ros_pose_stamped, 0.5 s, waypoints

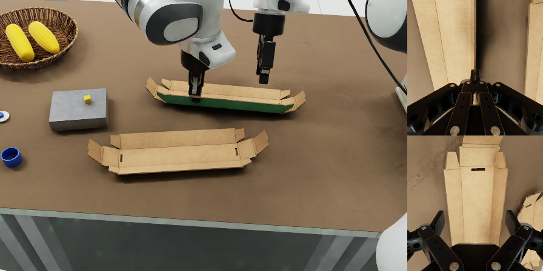R 535 -169 64, -44 2 -90, -90 5 44, 88. L 479 -7 43, 5 0 -100, -100 6 -5, 4. Camera -246 -17 721, 66 -1 -75, 3 -100 4
right_pose: {position: {x: 0.5351, y: -0.1688, z: 0.0637}, orientation: {x: 0.668, y: -0.708, z: -0.164, w: 0.157}}
right_gripper: {position: 0.0876}
left_pose: {position: {x: 0.4792, y: -0.0066, z: 0.0434}, orientation: {x: -0.685, y: 0.728, z: -0.016, w: 0.020}}
left_gripper: {position: 0.0035}

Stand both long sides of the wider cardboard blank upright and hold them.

right_pose: {position: {x: 0.5357, y: -0.1695, z: 0.0542}, orientation: {x: 0.670, y: -0.709, z: -0.159, w: 0.151}}
left_pose: {position: {x: 0.4802, y: -0.0085, z: 0.0272}, orientation: {x: -0.686, y: 0.728, z: 0.001, w: 0.003}}
left_gripper: {position: 0.0000}
